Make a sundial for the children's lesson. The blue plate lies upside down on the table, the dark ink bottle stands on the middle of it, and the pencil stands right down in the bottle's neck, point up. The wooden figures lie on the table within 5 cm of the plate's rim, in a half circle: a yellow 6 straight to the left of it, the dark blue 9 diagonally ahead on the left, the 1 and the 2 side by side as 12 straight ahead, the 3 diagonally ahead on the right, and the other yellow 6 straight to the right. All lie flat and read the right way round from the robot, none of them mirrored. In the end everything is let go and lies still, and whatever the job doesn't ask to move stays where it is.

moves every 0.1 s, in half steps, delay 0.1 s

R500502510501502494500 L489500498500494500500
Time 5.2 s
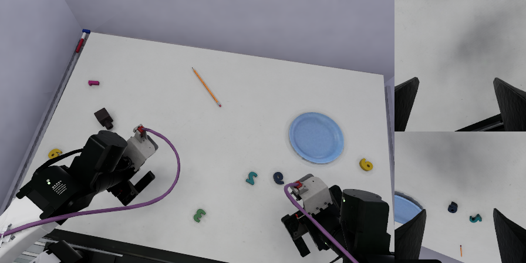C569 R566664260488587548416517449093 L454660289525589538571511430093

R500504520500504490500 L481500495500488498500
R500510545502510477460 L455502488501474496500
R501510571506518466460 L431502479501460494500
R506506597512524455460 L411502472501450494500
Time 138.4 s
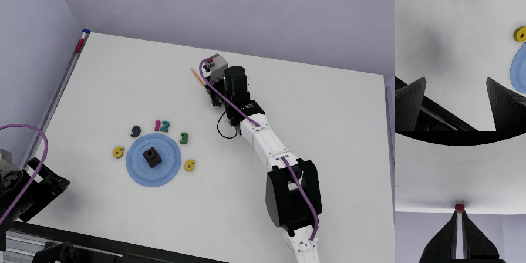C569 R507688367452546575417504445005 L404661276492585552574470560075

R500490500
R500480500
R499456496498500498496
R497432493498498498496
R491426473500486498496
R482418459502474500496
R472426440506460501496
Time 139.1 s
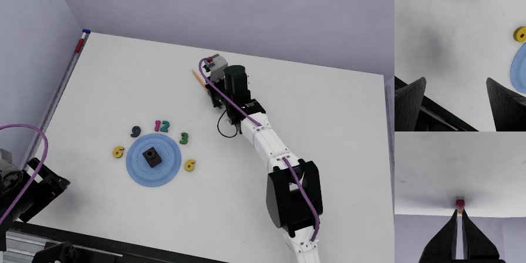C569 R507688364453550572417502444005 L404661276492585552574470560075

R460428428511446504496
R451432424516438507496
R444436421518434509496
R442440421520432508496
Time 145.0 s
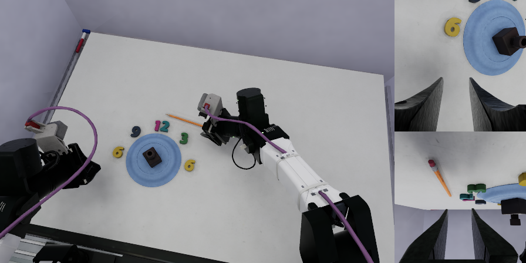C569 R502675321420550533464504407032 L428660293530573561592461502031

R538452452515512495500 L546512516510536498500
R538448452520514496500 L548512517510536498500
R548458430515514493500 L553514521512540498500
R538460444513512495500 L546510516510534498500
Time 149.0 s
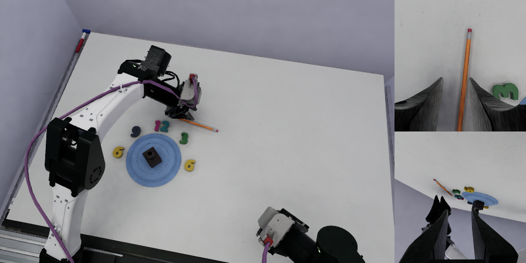C569 R537657261445552565441531425032 L497676338580556480477498403031

L520510468488520492500
L518508466486518492500
L515506462484514493500
L511504461484512493500
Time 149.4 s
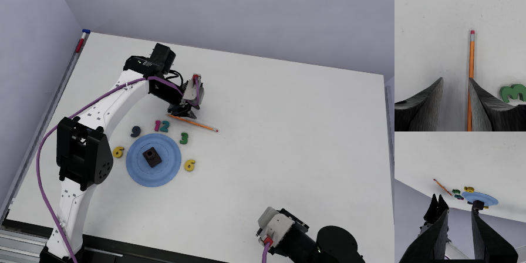C569 R537657261445552565441531425032 L499677339579556476470501405031

L509502460484510493500
L509502464484508493500
L510502468486508492500
L509502472487506494500
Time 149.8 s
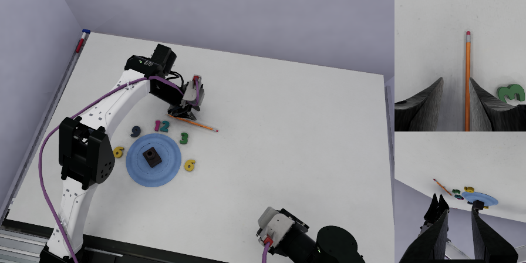C569 R537657261445552565441531425032 L499677338578556473468499405031

L506502478491504496500
L504498489495502497500
L501496496
hold
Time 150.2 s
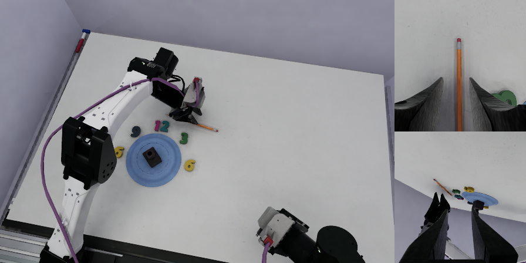C569 R537657261445552565441531425032 L501677335579553468465495406031

hold
hold
hold
L499496504
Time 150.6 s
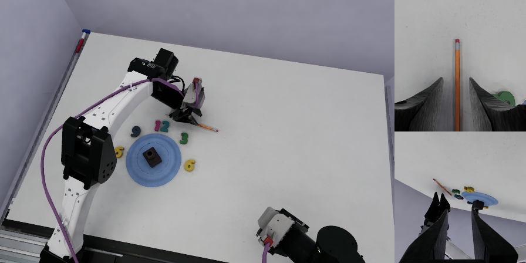C569 R537657261444552565441531425032 L501678334579552467465494406031

L499494504
L499492506
L499494506
L498506502
L498518502
L498516500
L500514502502498500500
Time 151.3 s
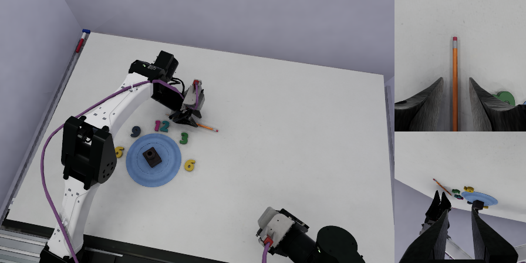C569 R537657261444552565441531425032 L500680333579552467465493407031

L501510506
L501512504
L501510506
L501508506
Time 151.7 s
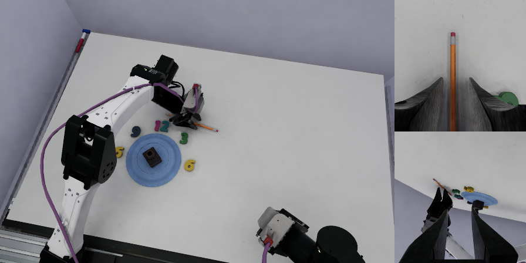C569 R537657261444552565441531425032 L500684333579552467465493407031

L501508506
L501512504
L500508502
L500504502
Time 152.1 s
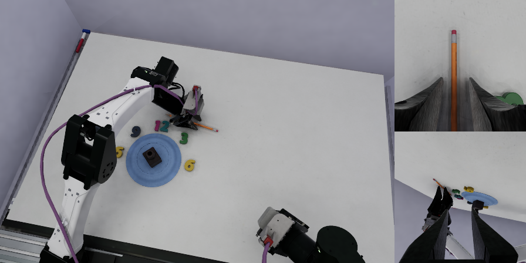C569 R537657261444552565441531425032 L500686333579552467465494406031

hold
hold
hold
L498504500
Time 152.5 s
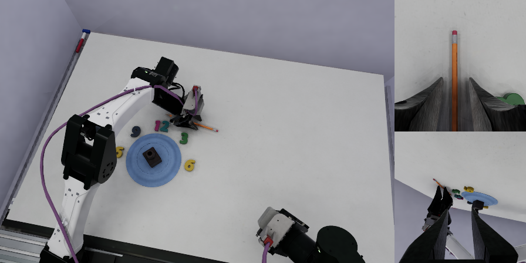C569 R537657261444552565441531425032 L501686334579551468465495406031

L496502501
L496502501
L496502501
L496502501
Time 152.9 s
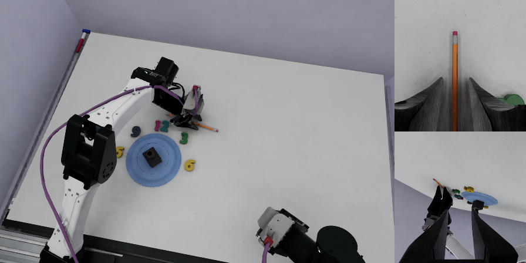C569 R537657261444552565441531425032 L501686334580551468466495406031

L496502501
L496502501
L496502501
L496502501
L496502503
L496502503
L498502502
L498502502
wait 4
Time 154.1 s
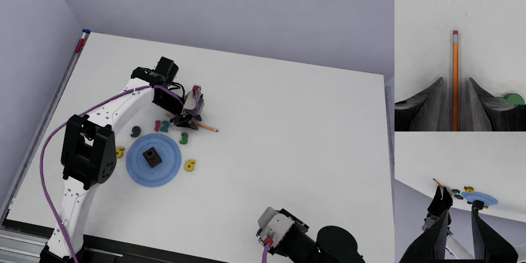C569 R537657261444552565441531425032 L501686334579552468466495406031

L498502502500498500469
L500502502500498500469
L500502500500498500481
hold
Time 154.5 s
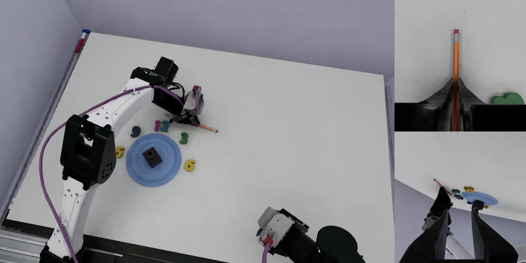C569 R537657261444552565441531425032 L500686334579552468466494406005

hold
hold
hold
L500500500
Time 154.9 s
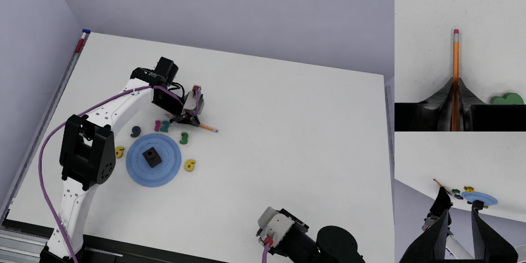C569 R537657261444552565441531425032 L500686334579552469467494406005

L502492500
L500484500
L500458500
L500432500
L500400500502502500496
L504370497504502497496
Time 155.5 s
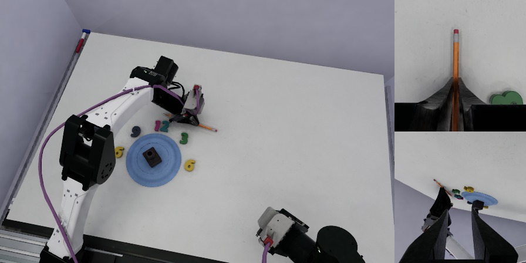C569 R537657261444552565441531425032 L500684334578554469467494406005

L495370485509506504496
L486384468512510512496
L475404454519514523496
L472418446524520530496
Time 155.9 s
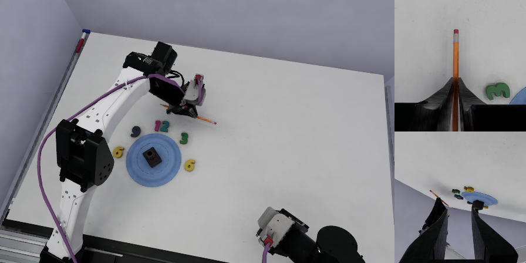C569 R537657261444552565441531425032 L498672335575560472467496406005

L467428445529522535496
L464436448532522539496
L460440451534522538496
L456446451534522540496
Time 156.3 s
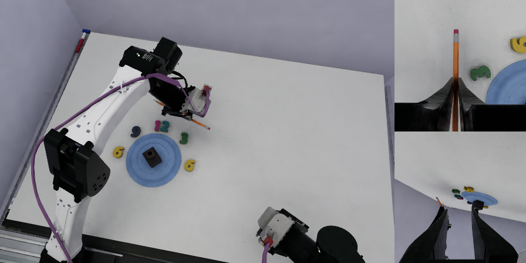C569 R537657261444552565441531425032 L496665329561575475461501408005

L454450452532522541496
L453454456533522543496
L453456456533520543496
L451456456533520543496
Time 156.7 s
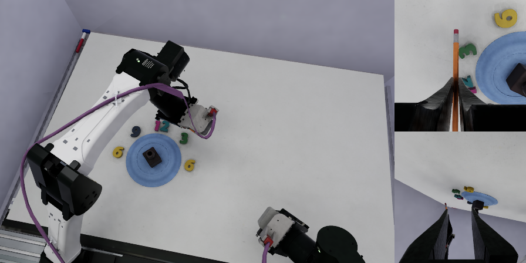C569 R537657261444552565441531425032 L491659321542589484452507413005

L451454456533520543496
L454452460534520542496
L452452462534520542496
L452454462533520545496
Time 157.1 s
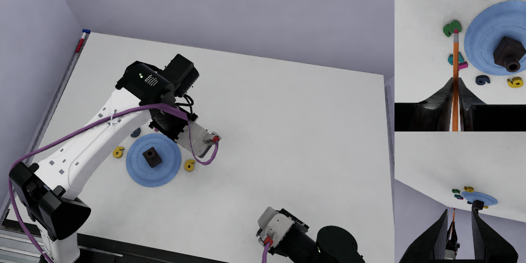C569 R537657261444552565441531425032 L485654313517599498442509419005

L451458465533520545496
L449460465533520545496
L448468463533520545496
L449468467533520545496
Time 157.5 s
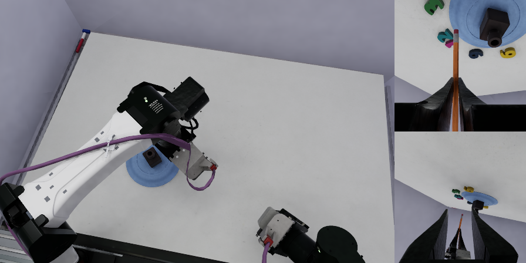C569 R537657261444552565441531425032 L480651306496599514433507426005

L456470472533518543496
L461474479532516539496
L469478488528512531496
L474484491523510524496
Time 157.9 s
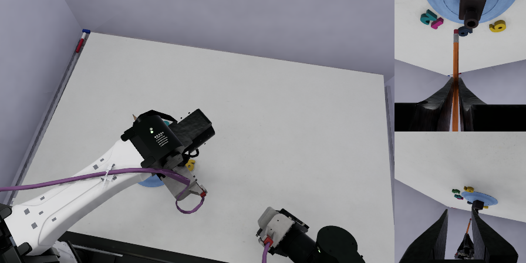C569 R537657261444552565441531425032 L474650299477593528425501434005

L481486495520506519496
L485490495517506515496
L491492496514504510496
L495496497509502504496
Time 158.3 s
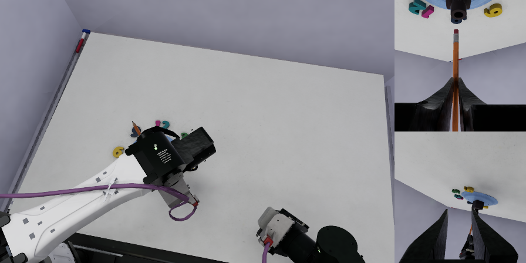C569 R537657261444552565441531425032 L471651298469588536422499437005

L498498500506502501496
L500502500
hold
hold
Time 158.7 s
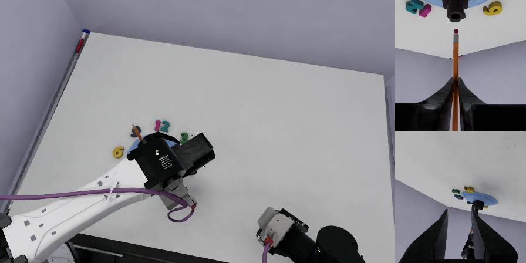C569 R537657261444552565441531425032 L470653297467586539422498438005

L504492499
L502492500
L502492498
L502494498
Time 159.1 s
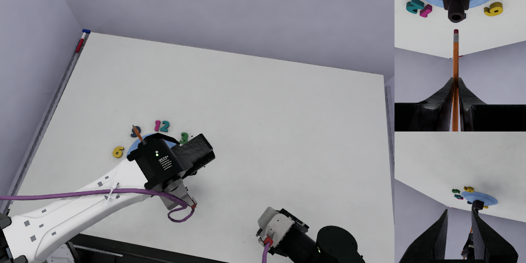C569 R537657261444552565441531425032 L470653297467586540422499438005

L502496498
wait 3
L498500500
L498504500
L498510500
L498516500
L498518500
L498522500
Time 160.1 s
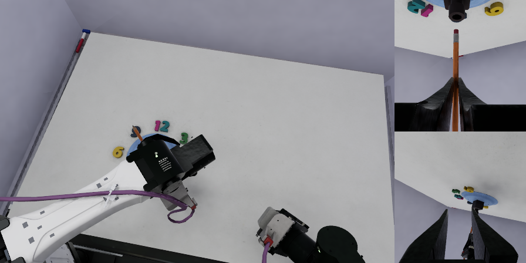C569 R537657261444551565441531425032 L470653297468586540421499438005

L498522500
L498518502
L500512502
L501508504
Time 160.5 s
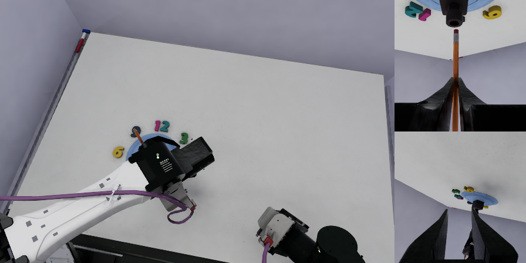C569 R537657261444551565441531425032 L470655297467586540421499438005

L500506502
L500506502
L498506502
L498506502
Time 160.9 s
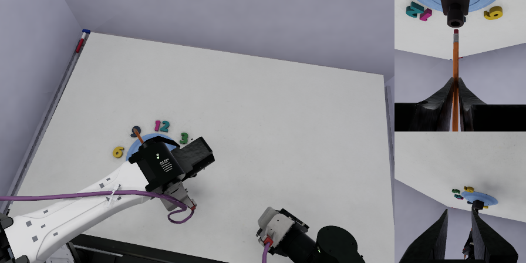C569 R537657261444551565441531425032 L470655297468586540421499438005

L498504500
hold
hold
hold
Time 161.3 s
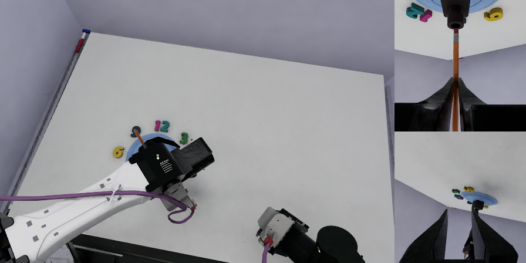C569 R537657261444551565441531425032 L470655297468586540421500438005

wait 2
L500504500
L500504500
L500508500
L500510500
L500512500
L502512502
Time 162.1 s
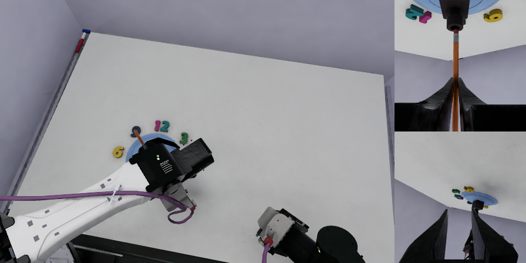C569 R537657261444551565441531425032 L470657296468586540421499438005

L502510502
L502510502
L502514502
L502516502
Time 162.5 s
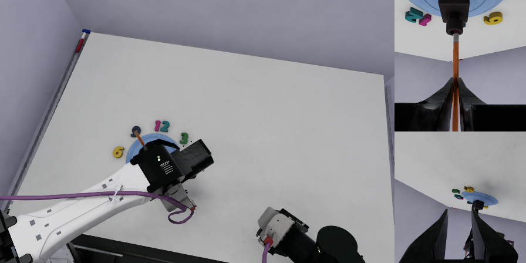C569 R537657261444551565441531425032 L470658296468586540421499438005

L502518502
L502522502
L502522500
L504522501
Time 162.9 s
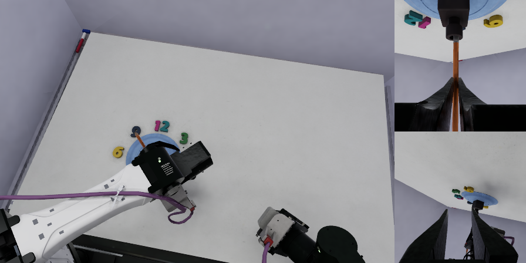C569 R537657261444551565441531425032 L470660297468585541421500438005

L504522501
L504522501
L504524501
L504524501
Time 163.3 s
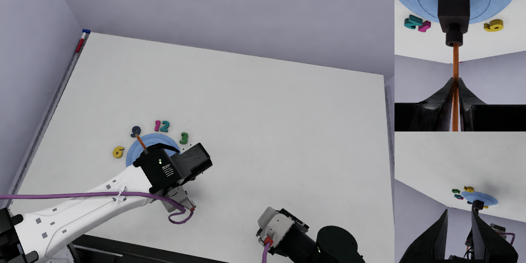C569 R537657261444551565441531425032 L470663297468585541421500438005

L504526501
L504526501
L504528501
L504528501
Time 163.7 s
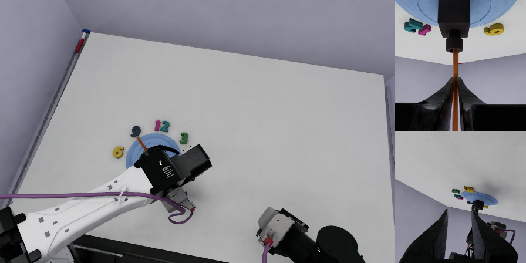C569 R537657261444551565441531425032 L469665296468585541421501438005

L504528501
L504530501
L504526501
L504522501
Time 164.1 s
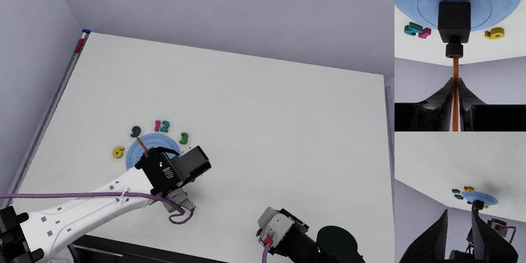C569 R537657261444551565441531425032 L469666297469585542421501438005

L504520501
L504518501
L502518500497500505496
L502516500497500505496
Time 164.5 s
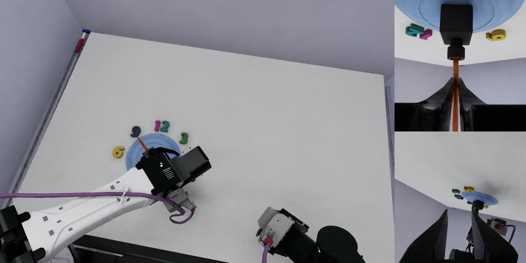C569 R537657261444551565441531425032 L470668297469585542421502438005

L502510500
hold
hold
hold
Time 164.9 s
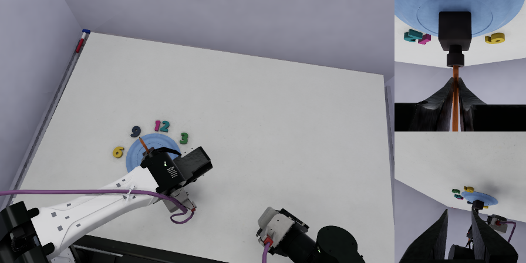C569 R537657261444551565441531425032 L470670297468585541421500439005

hold
L500498500500500500514
L500498500500500500506
hold
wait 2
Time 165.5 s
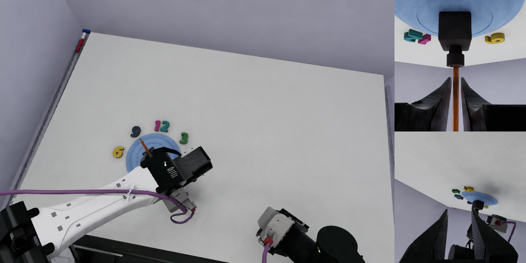C569 R537657261444551565441531425032 L470670297468585541421499439011

hold
hold
L500498500500500500508
L500498500500500500508
L500498500500500500506
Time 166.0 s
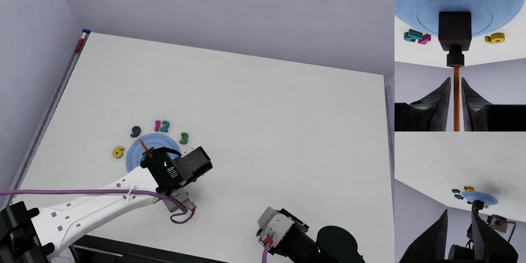C569 R537657261444551565441531425032 L470670297468585541421499439015

hold
hold
hold
L500498500500500500514
L500498500500500500514
